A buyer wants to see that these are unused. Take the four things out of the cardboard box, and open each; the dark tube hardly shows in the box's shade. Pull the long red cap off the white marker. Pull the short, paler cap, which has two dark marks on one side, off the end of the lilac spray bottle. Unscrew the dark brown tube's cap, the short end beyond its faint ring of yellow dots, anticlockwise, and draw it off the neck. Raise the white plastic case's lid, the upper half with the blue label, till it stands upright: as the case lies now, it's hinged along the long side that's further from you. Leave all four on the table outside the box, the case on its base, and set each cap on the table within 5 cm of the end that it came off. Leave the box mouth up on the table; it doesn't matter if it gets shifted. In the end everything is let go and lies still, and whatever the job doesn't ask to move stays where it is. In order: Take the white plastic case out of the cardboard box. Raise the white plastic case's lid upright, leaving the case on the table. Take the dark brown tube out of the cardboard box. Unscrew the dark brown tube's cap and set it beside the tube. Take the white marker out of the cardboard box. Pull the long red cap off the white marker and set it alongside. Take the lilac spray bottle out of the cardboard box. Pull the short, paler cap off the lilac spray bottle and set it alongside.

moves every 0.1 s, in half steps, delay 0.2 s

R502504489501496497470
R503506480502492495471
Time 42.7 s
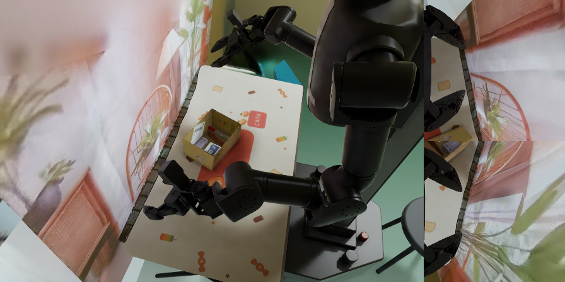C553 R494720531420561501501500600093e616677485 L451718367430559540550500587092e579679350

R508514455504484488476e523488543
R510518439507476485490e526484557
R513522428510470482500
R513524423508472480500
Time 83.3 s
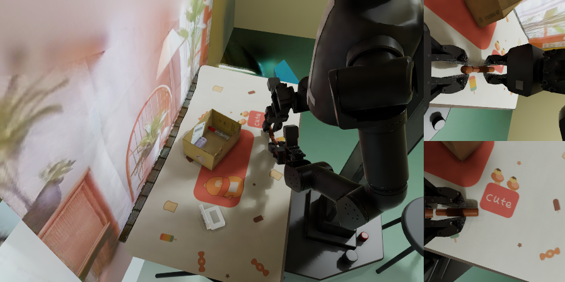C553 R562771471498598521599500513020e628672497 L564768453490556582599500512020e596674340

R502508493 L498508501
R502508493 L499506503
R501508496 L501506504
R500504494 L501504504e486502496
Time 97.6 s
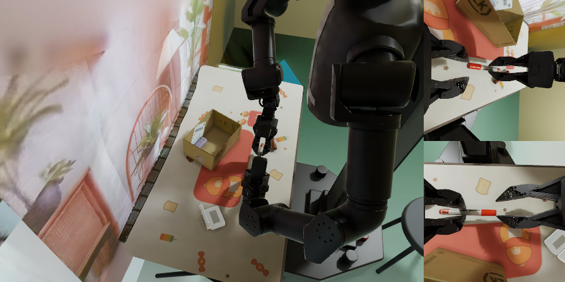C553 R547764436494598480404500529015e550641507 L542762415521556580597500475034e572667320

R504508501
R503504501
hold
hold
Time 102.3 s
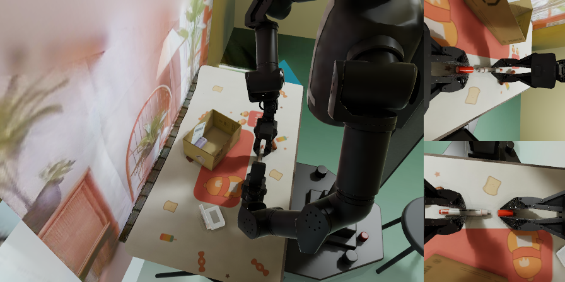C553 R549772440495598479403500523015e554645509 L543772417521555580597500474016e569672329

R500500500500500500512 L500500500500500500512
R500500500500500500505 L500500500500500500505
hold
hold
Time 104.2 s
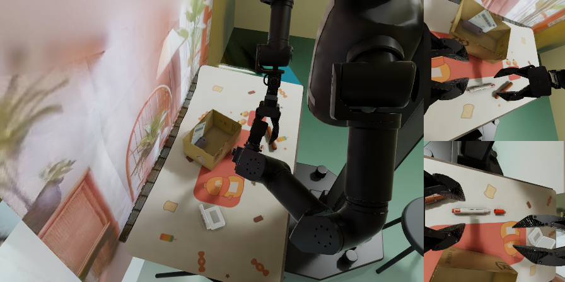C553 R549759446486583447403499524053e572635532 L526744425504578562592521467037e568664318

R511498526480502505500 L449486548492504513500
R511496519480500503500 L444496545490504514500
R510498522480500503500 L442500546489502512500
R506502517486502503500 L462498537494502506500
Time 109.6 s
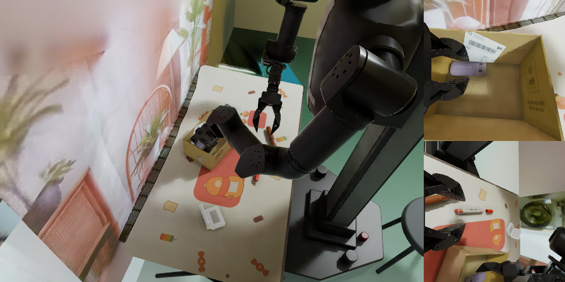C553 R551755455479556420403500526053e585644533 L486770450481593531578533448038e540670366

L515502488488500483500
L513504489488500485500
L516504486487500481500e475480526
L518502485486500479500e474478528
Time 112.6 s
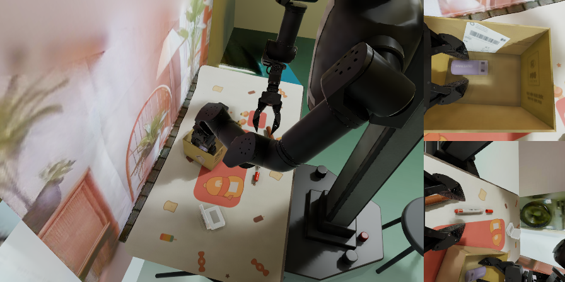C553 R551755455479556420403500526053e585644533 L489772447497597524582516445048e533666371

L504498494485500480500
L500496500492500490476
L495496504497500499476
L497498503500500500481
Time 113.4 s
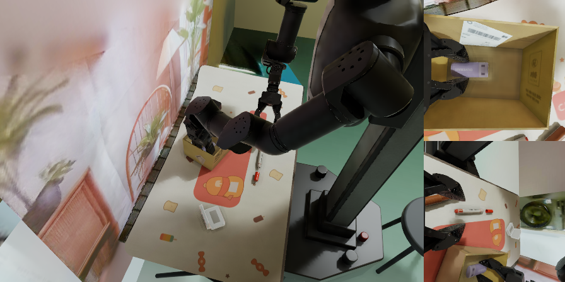C553 R551755455479556420403500526053e585644533 L491773445510598514583499444036e530662380

hold
hold
hold
R499500496 L501484502
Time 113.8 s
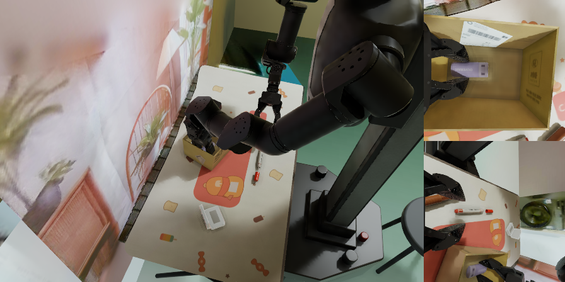C553 R551755455479556420403500526053e585644533 L491773445510598514583499444036e530662378

R497500491 L501470502
R494502483 L505450502504498499490
R490502478 L509434501506498498490
R491500480501502502500 L507438502
R490502476 L509438501506498498490
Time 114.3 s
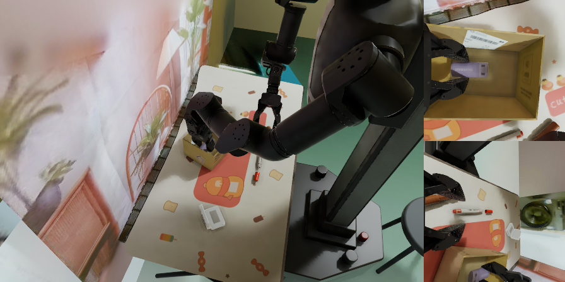C553 R551756453479556420403500525053e584645532 L492763446511598516584500445036e529662372

R489502470 L515432499506496498490
R484502467498502501500 L512430498506496500490
R482502460 L523440481506496500490
R481506452 L531450462506496498490
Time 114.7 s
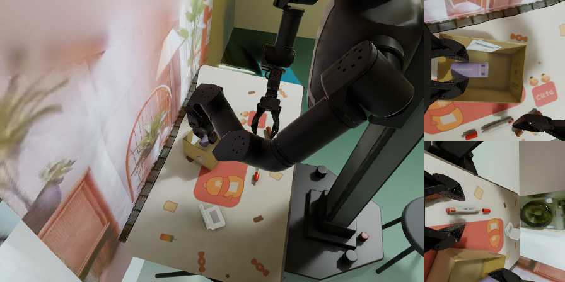C553 R548756447478556420404500527053e582646531 L494750446511597519585501447036e528662363

R486502460500502500500 L525472464
R488502466e501512491 L523488458504498499490
R489506468e503514490 L531496445504496499490
R486502460498502501500 L535500431503494497490
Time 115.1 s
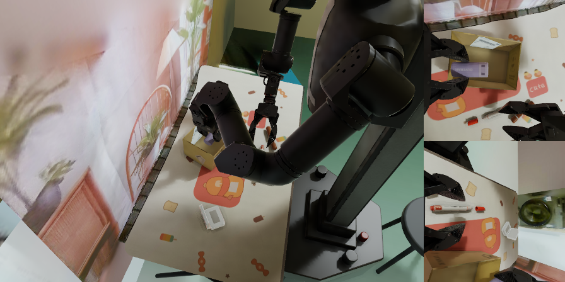C553 R545758440477556421404500528053e579649528 L499743439511597523586502448036e530663351

R485502458 L538500434
R486504460500502500500 L536500432504496499490
R484504461 L538500432
R491500475 L523500456
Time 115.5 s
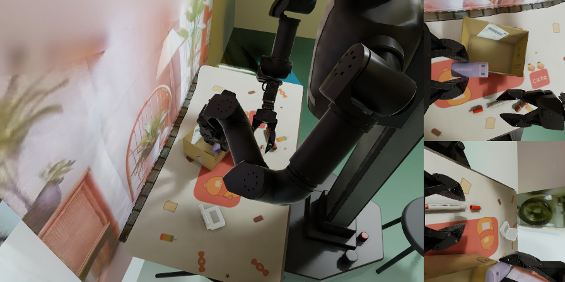C553 R542759432476556421404500529053e579651525 L506743426512596526587503451036e535662338

R491500475500502500500 L523500458501498497490
R488506470 L528498448504496499490
R485502458498502501500 L536502428501496497490
R491502475 L525500455
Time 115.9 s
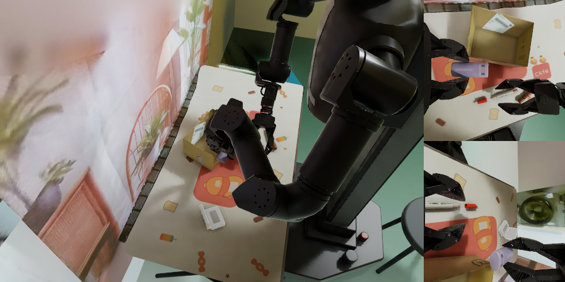C553 R540759425475556421405500530053e576653522 L513743415512595528588503453036e541660326

R491506480 L523500456502498499490
R486508473502502499500 L528498448504496501490
R482504462 L538502427
R490502478e505512490 L523500456
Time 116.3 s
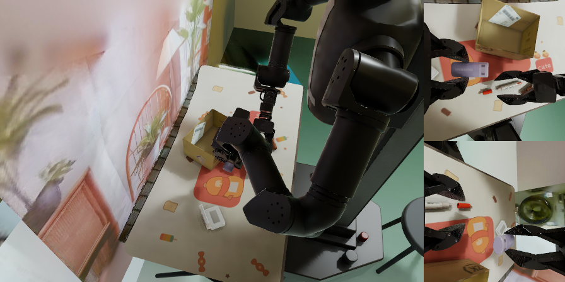C553 R538760421474556421405500531053e575655519 L517743407512595530589503455036e545656317

R489504474500502500500e506514487 L522510459499496498490
R486506465 L527518450
R485504463500504500500 L531520443497496499490
R485504469 L520538459492494501490
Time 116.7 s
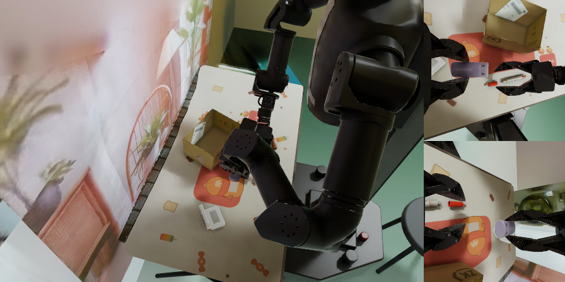C553 R536761413474556421405500532053e574658514 L523745396511595530590503457036e550652310

R488506470 L514558474488492502490
R487504469 L517562481489494500490
R488504479 L517556488491494499490
R492504488 L507548491492494501490
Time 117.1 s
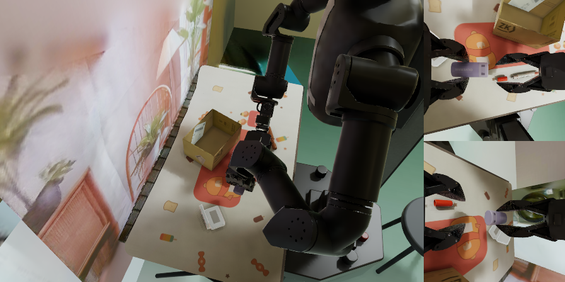C553 R533761407473556421405500533053e572660511 L525754391509596525592502461036e553652309

R494504489500502500500 L509542495492496501490
R495502491 L507534495494498500490
R495502493 L503526497494498500490
R494502496 L499520496
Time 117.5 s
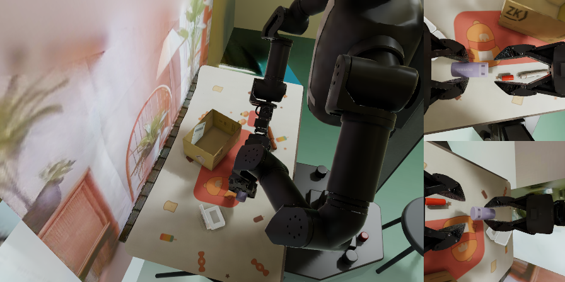C553 R532762405473556422406500533053e572661508 L526763389508598520593500464036e554656312

R497502497 L502516499498498501490
R499502498 L501516497498498501490
R497502497 L503516497496498499490
R497502497 L503516497
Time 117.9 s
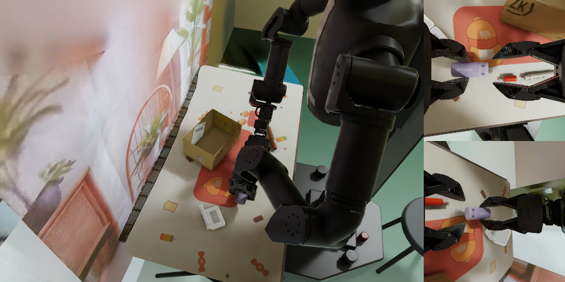C553 R532762404472556422406500533053e571661507 L526767389507598518594500465036e555659315

R497502497 L501514497498498501490
L499508498
L502504499
L502502499
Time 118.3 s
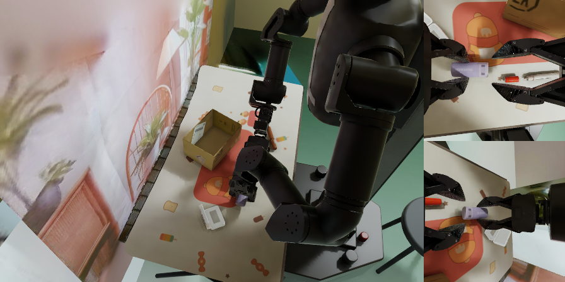C553 R532762403472555421406500533053e571662507 L526769389506598517594500466036e555660316

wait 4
R497506497
R495512491
R495514485
R496514482
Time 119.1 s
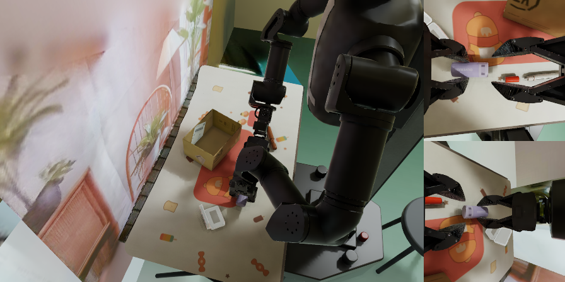C553 R531764402472556422406500534053e571663505 L526769389506598516594500466036e555660316

R497512484500502500500
R498510488
R499508490
R497508491
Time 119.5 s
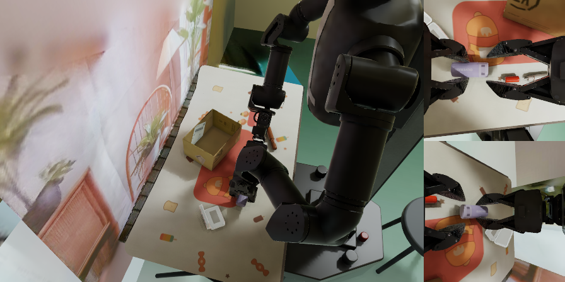C553 R530767400471556422406500535053e571665501 L526769389506598516594500466036e555660316

R496508489
R497506491
R500504494500500500471
R501500496500500500471
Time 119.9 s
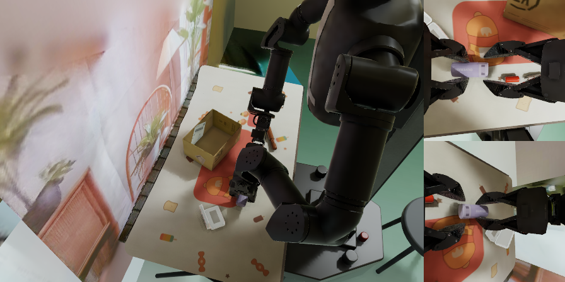C553 R529768398471556422406500535050e571666499 L526769388506598516594500466036e555660316

R501498497500500500477
R500498500500500500489
R500498500500500500489
R498498501500498500489
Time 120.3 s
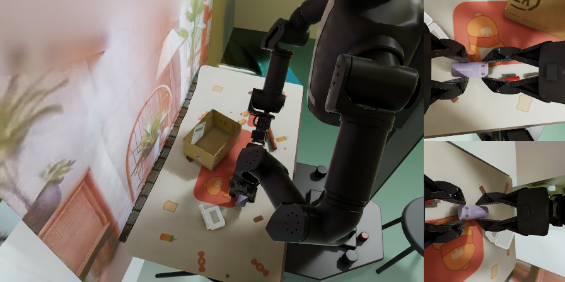C553 R529768398471556423406500535036e571666498 L526769388506598516594500466036e555660316

R499498503 L499498498
R499498504 L499498496
R503500509 L497500491
R505502515 L497500484
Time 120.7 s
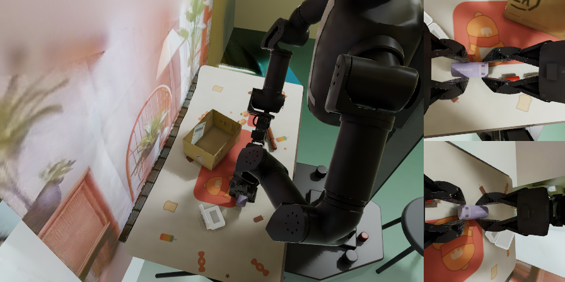C553 R529768398472556422406500534036e571666499 L526769388506598517594500466036e555660316

R505502521 L492502477
R507504525 L489504470
R505508526 L486506467
R505512528 L484508459492498503490
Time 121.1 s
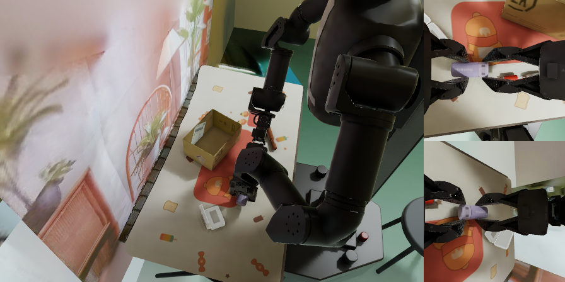C553 R530767399472555421406500534036e572665500 L527768389508598520594500465036e555659315

R502516525 L483514464492498503490
R501522521 L484520465491496503490
R500526517503500501490e516512490 L484524467491496503490
R499526515e517514488 L485524469491496503490
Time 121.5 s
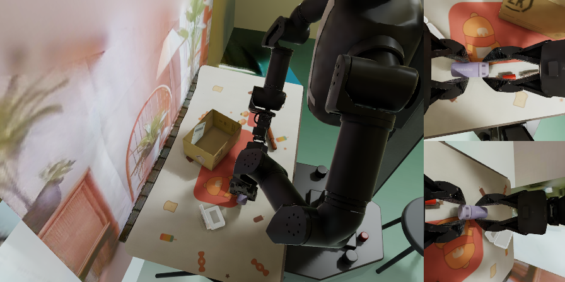C553 R530767400472554421406500534036e573666500 L527768390508598521593500464036e555659315

R499522515 L485522469492496503490
R498520513 L485518469492496503490
R498518513 L484516467492496503490
R500514513 L485514469492498503490
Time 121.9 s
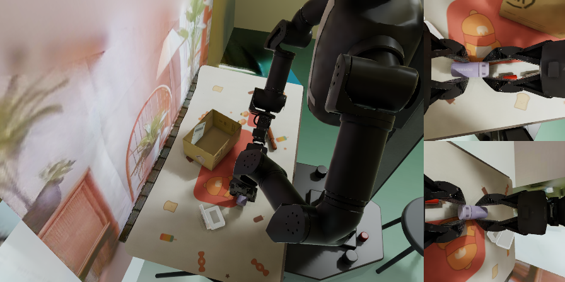C553 R530770400472554421406500534036e574668498 L527771390508598520593500464036e555660316

R501512515 L485510469492498503490
R501510515 L485508469492496503490
R501510515 L487508469492496503490
R501510515 L487508469492496503490
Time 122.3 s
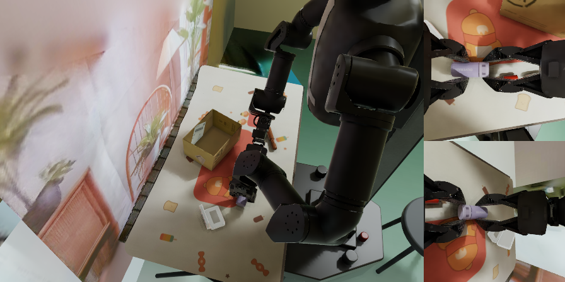C553 R530770400472554421406500534036e574667498 L527771390508598520593500464036e555660316

R501510515 L487508469492496503490
R501510515 L487508469492496503490
R501510515 L487508469492496503490
R501510515 L484506467492496503490
R502508516 L484504465492496503490
R501506521506500498490 L482498460491496503490
R502506523508500497490 L478494455489496504490
R501506527508500497490 L473492452489496506490
R502510531508502499490 L472494450489494506490
R503516533508502499490 L472498450489494506490
R506520536508500497490 L475500447487494505490
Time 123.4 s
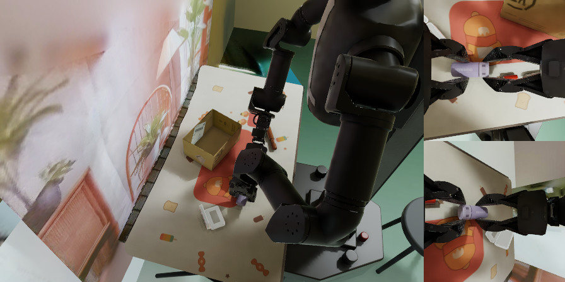C553 R530767399471554421406500534036e573666500 L526768389507598519593500464036e555659315

R505512528508500497490 L482494466492496503490
R504498505 L492488494
R505496502 L489490493499500503490
R505500507 L491492493
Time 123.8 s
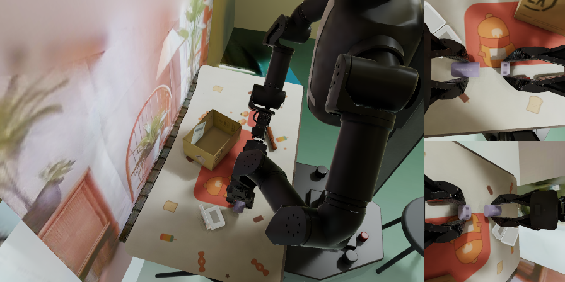C553 R530769404471558424406499534036e573665502 L523768381504599513594500467036e554657313

R504502505 L492494496
R503502503 L495498498
R503502501 L494498500
R503504501 L494498500
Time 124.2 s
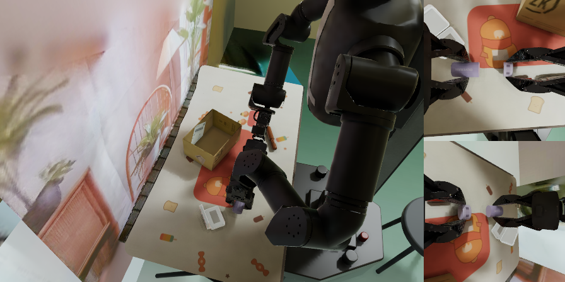C553 R530769405471558424406499535036e573665503 L523767380504599512594500467036e554656313

R503504501 L494498502
R503502501 L494498502
L496498499
hold
hold
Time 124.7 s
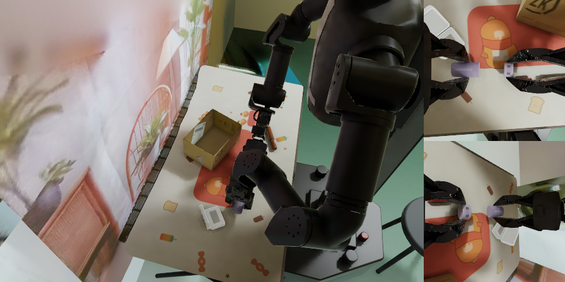C553 R530769405472559424406499534036e573665503 L522767380504599513594500467036e554656313

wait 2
R501500496 L501504504
R499500492 L504508505
R497502484496500501490 L508514512504502499490
R496502482 L511516513
R497504484496500501490 L512516509503500497490
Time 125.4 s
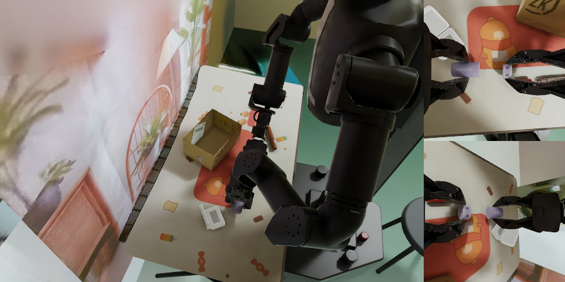C553 R530770403472558423406499534036e573665502 L522768382504599514594501467036e554657313

R496500489 L511510507
R497504492 L508510504501502497490
R497506492 L506512506
R498504488496500501490 L506514506501500497490
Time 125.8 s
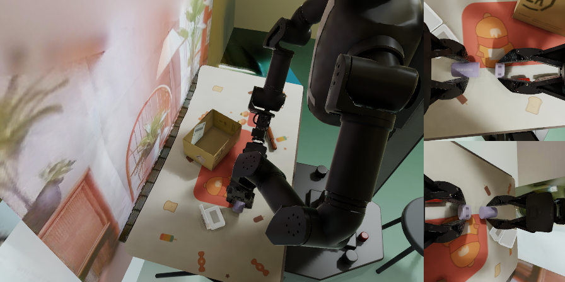C553 R530770402472557423406499534036e573667499 L524770383505599515594500466036e555658314

R497502492 L505510507
R499506496 L501508504
R497504497 L501506502
L503504501
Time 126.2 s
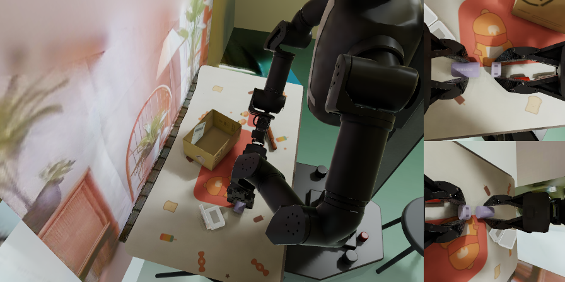C553 R530771401472556422406500534036e574668497 L524772384506599515594499466036e555659315

L503502501
L503502503
L503502503
hold
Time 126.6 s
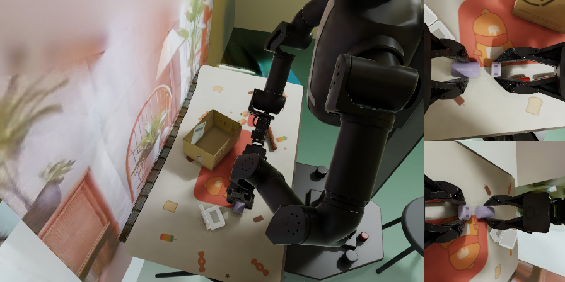C553 R530772400472556422406500534036e574668496 L524772384506599516594500466036e555659315

hold
hold
R500500500500500500515 L500500500502500499515
R500500500500500500515 L500500500502500499515
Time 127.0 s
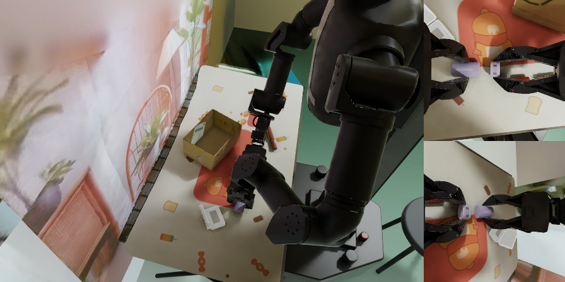C553 R530772400471556422406499534036e574668496 L524773384506599516594499466037e555659315

R500500500500500500512 L499500496500500500512
R500500500500500500505 L501500496498500501505
hold
L504500501
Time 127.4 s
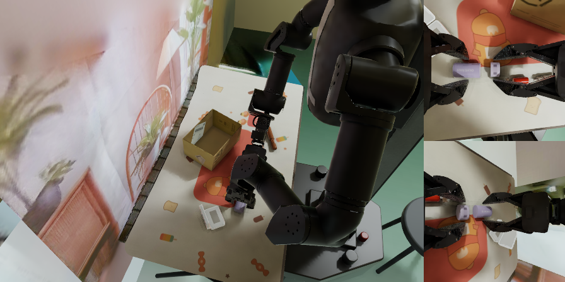C553 R529772400471555422406499534049e574668496 L524773384506599516594500466049e555659315

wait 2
R502486506 L500486500
R504470511 L499470498
R511446538504498499500 L491440486501500502540
R520430559508498497500 L485418476501500502540
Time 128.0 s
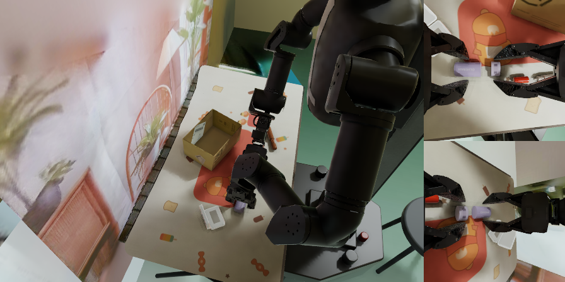C553 R530769401471555422406500534049e574665502 L525770384507599516594499466049e554657313

R526426580511496496500 L475406460501500502534
R532426586515496495500 L470404451501500502517
R527444584516496497540e528436586 L468420450499500503506
R524456568511496496540e533450565 L473438461
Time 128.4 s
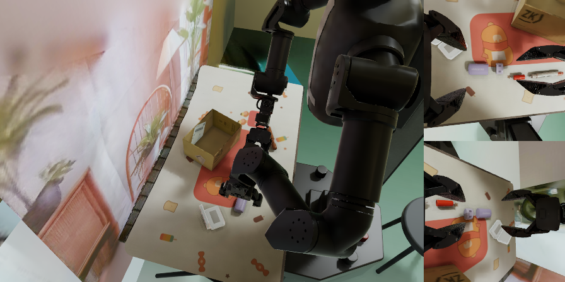C553 R536756415475563426405500532049e574654518 L522753377507598516594499466092e553647305

R520464563511500496534 L480446467
R510474541508500499516 L484464478
R514484546509498497505 L487476486
R521488560515498495500 L494482489
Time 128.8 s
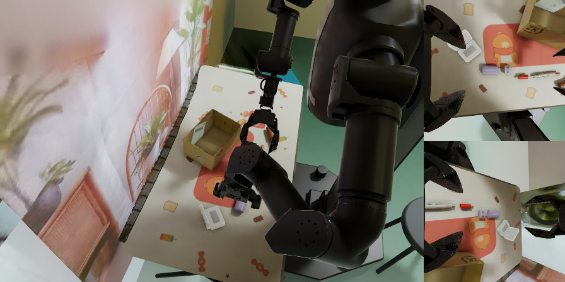C553 R540749427478569431405500530092e578644531 L518742370506599516594500466093e551636299

R522486575520498495500 L489480487
R517486547512498498500 L491486493
R515488548512498498500e527476522 L493492498
R522488562515498495500e535472526
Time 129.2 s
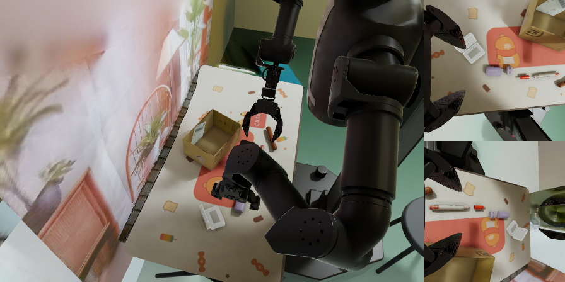C553 R543747439481576438404499529093e582637537 L517739368506599516594499466093e551632297

R521484571517500494500
R510488547512500498500
R512490540510498499500
R518492547511498496500
